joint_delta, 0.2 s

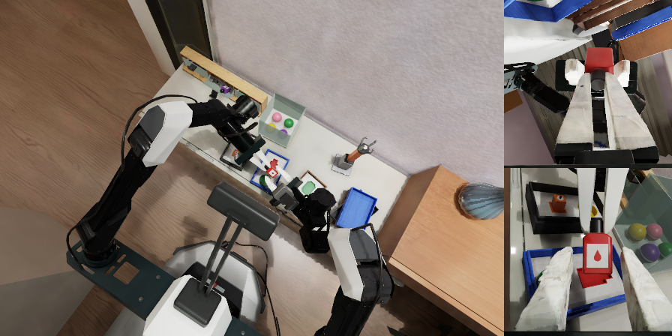R joints 33 114 -51 -64 29 -53, 396 2 99, 40 88 -24, 88 -30 37, 41. L joints -23 119 -112 40 -49 -79, 405 37 110, -17 -86 -48, 86 -37 34, 13. Camera 203 -33 888, 22 13 -97, 50 -87 0

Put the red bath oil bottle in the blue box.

R501502493506500499472 L500500500500500500487
